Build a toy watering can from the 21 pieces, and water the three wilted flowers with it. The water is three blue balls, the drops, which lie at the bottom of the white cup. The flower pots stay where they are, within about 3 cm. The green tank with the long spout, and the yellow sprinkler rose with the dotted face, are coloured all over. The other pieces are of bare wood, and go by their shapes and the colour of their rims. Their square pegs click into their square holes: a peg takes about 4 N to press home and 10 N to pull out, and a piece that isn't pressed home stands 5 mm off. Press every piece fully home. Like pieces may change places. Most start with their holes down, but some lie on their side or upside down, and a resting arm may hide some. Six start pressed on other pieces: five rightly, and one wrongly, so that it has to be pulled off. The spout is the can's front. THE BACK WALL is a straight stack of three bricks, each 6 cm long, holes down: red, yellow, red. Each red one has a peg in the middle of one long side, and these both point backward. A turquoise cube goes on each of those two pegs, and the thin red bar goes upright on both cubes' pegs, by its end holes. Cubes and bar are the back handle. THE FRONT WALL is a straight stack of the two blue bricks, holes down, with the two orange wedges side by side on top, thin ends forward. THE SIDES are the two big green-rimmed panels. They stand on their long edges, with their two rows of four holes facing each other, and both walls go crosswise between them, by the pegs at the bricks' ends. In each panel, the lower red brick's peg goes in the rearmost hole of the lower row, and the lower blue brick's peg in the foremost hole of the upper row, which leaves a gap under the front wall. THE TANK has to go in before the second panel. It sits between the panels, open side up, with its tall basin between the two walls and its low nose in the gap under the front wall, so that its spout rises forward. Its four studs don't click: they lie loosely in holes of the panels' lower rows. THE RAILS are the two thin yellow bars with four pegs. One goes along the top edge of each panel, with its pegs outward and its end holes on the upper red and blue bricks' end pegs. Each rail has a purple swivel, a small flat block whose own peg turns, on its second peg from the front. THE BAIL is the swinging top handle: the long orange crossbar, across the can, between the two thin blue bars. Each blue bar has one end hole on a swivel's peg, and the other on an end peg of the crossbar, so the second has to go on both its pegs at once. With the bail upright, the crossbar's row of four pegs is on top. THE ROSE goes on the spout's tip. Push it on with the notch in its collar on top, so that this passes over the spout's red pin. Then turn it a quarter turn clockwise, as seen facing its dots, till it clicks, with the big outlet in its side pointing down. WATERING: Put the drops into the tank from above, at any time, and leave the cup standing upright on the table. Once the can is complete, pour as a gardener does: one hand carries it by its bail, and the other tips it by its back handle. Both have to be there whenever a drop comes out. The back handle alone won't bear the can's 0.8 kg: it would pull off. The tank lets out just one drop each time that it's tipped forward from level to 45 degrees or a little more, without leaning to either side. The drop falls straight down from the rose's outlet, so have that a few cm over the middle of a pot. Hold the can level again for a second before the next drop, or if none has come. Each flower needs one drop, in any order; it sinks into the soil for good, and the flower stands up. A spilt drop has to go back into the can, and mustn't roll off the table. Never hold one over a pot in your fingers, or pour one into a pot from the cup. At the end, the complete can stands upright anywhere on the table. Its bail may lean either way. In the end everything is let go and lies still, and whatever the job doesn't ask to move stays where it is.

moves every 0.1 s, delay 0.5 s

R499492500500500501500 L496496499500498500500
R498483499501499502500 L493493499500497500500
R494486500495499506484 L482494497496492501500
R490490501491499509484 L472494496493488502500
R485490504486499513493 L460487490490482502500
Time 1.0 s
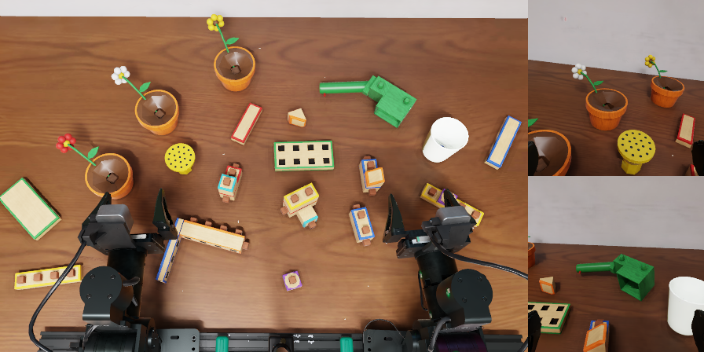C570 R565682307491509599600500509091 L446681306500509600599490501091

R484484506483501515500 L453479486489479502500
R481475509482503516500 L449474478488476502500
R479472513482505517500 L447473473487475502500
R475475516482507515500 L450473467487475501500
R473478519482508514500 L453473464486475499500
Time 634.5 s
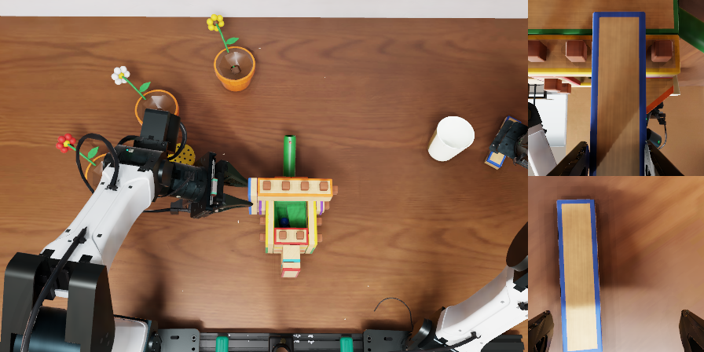C570 R634716338533588535582492443076 L494689309585553498503499600031

R490508527506493506500 L499510495498500503490
R489508525506494506500 L499510495498500503490
R487511523505494506500 L499510495497500503490
R486512519504494507500 L499510495497500503490
R485513516503494507500 L499510495498501502490
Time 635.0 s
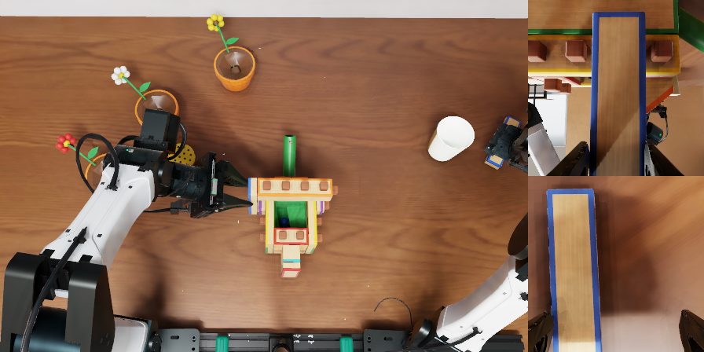C570 R635723341532588534582492443076 L494689309585553498503499600031

R484514515502494507500 L499510495498501502490
R483514514502494507500 L499510496498500502490
R483514512502494507500 L499510496498500502490
R483514511501494507500 L499510495498500503490
R484507511502494506500 L499510494497501503490
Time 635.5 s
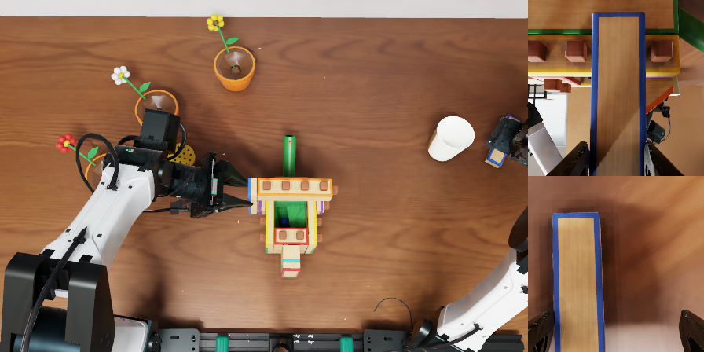C570 R636723345533587537582493444075 L494689309585553498503499600031

R484499513504495506500 L499510494497500503490
R484499513504495506500 L499510496
R484499513504495505500 L499510496498500502490
R484499513504494505500 L499510495498501502490
R485499513504494505500 L499510494498501502490
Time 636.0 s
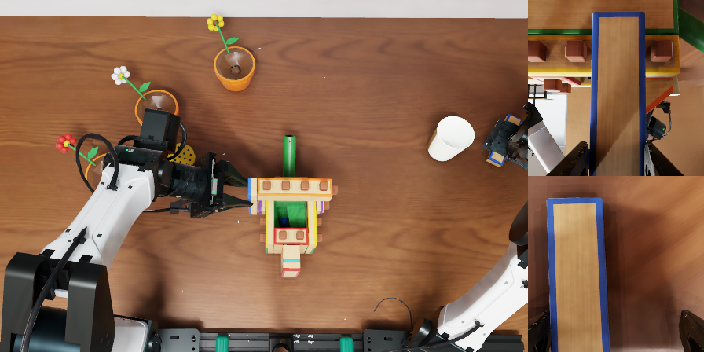C570 R636727345531588536583494444075 L494689309585553498503499600031

R485499513504495505500 L499510495498500502490
R485499513504495506500 L499510496498500502490
R485499513504495506500 L499510494497500502490
R485499513504494505500 L499510494498501503490
R484499513504494505500 L499510495498500503490
R484499513504494505500 L499510495498500502490
R484499513504494505500 L499510495498500502490
R484499513504495506500 L499510494498501502490
R484499513504495506500 L499510494497501502490
R484499513504495505500 L499510495498500502490
R485499513504494505500 L499510496
R485500513504494505500 L499510495498500502490
R485499513504494505500 L499510494497501503490
R484499513504495506500 L499510494498501503490
R484500513504495506500 L499510496
R484499513504495506500 L499510495
R484499513504494505500 L499510495
R480499517505493507500 L499510495
R476499520505492508500 L499510496
R474499521506491509500 L499510495
R473499523506491509500 L499510496
R473499522506491509500 L499510496
R474499522506491509500 L499510496
R482499516504494506500 L499510496
R489499510503496504500 L499510496
R489499510503496504500 L499510496498500502490
R487499511503495504500 L498509496498500502490
R486499512503495504500 L498509496497500502490
R486499512503495504500 L498509496497500502490
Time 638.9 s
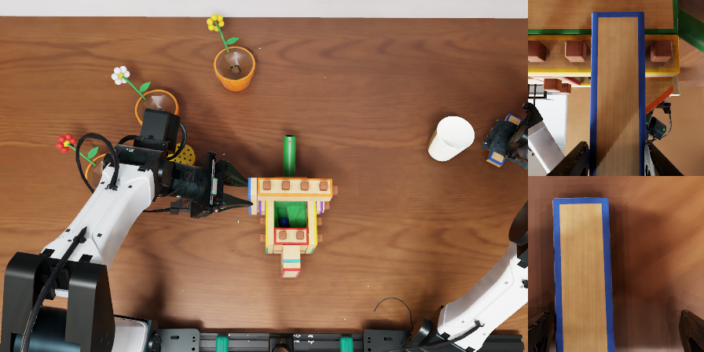C570 R636727345530588537583495445075 L494689309585553498503499600031

R487499511503496504500 L498509496
R487499511503496504500 L498509496
R487499511503496504500 L498509496
R487499511503495504500 L499509496
R487499511503495504500 L499509496
R488499511503496504500 L498509497
R488499511503496504500 L498509496498499502490
R488499511503496504500 L498509497
R488499511503496504500 L498509495497500502490
R488499511503496504500 L498509496497500502490
R488499511503496504500 L498509496498500502490
R488499511503496504500 L498509497
R488499511503496504500 L498509496498500502490
R488499510503496504500 L498509496498500502490
R490499509503496504500 L498509496498500502490
R493499507502497503500 L498509496498500502490
R496498505502498502500 L498509496498500502490
R497498505 L498509496498500502490
R497498504 L498509496497500502490
R497498504 L498509496497500502490
R497498504 L498509496498500502490
R497498504 L498509497498500503490
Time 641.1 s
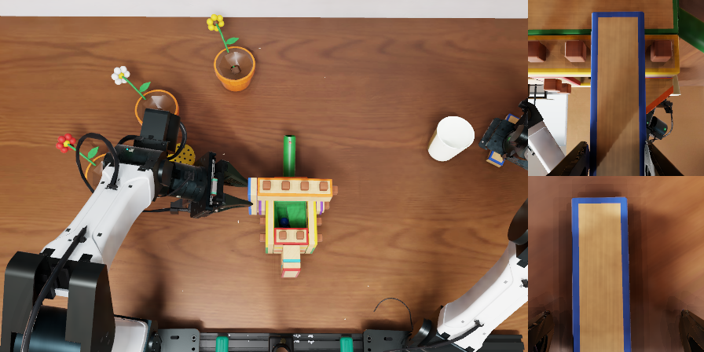C570 R634727347527588539585497447075 L494689309585553498503499600031

R496496507 L498509497498500503490
R496495509502498502500 L498509497499500503490
R496495510503498501500 L498509497499500503490
R497495508503499501500 L498509496498500503490
R498497505 L498509496498499503490
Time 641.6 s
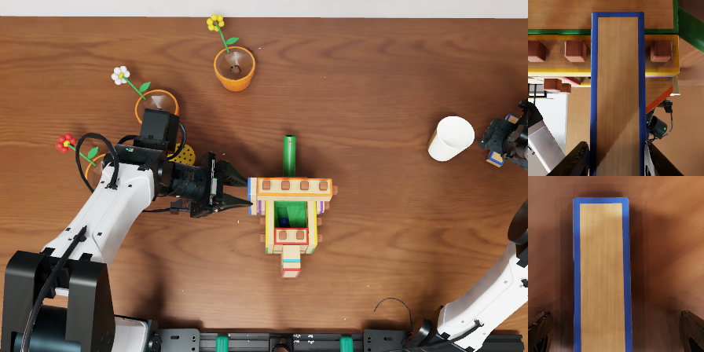C570 R633727347527588539585498447075 L494689309585552498503499600031

R499496505 L498509497498499503490
R502498500500501500500 L498509496498500503490
R504500496499502499500 L498509495498500503490
R504500496 L498509496498499503490
R504500496 L498509496498499503490
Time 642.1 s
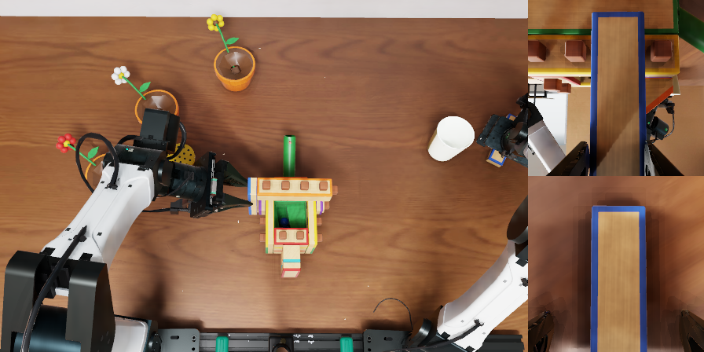C570 R632727349525588541586500449075 L494689309585552498503499600031

R503500497 L498509495498499503490
R503500496 L498509496498500503490
R503500497 L498509495498499503490
R503500497 L498509496498499503490
R503500497 L498509495498499503490
R503500497 L498509495498500503490
R503500497 L498509495498499503490
R503500497 L498509496498499503490
R502500497 L498509495498499503490
R501500498 L498509495498499503490
L498509495498499503490
L498509495498499503490
L498509495498499503490
L498509496497500503490
L498509496497500503490
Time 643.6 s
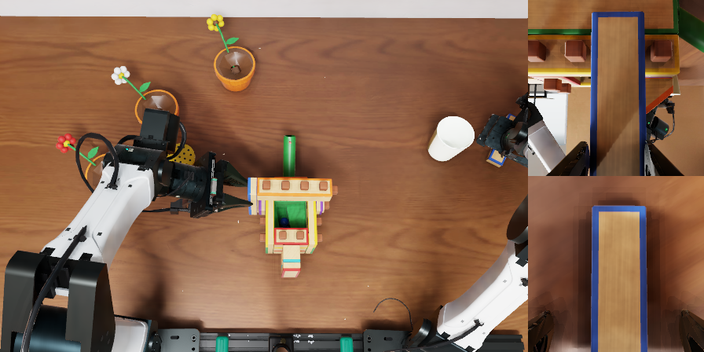C570 R632727349525588540586499448075 L494689309585552498503499600031

R500500499500500500460 L498508496498500503490
R500500499500500500460 L498508497498500503490
R499500499500500500460 L498508497498500503490
R500500499500500500464 L498508497498500502490
R500500499500500500469 L498508497498500502490
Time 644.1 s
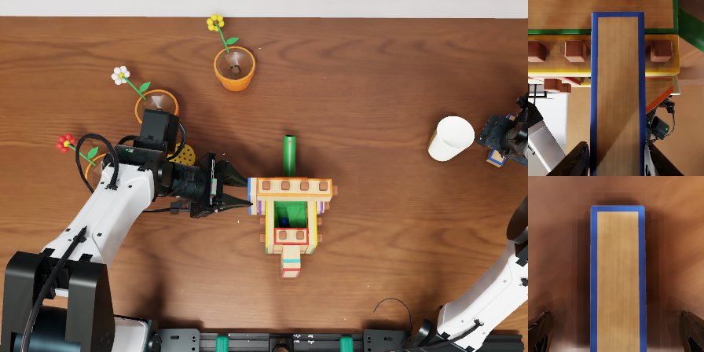C570 R632727349525588540585499448075 L494689309585552498503499600031

R499500499500500500469 L498508497498500503490
R499500499500500500469 L498509497498499503490
L498508497498499503490
L498509496497500503490
L498509496497500503490
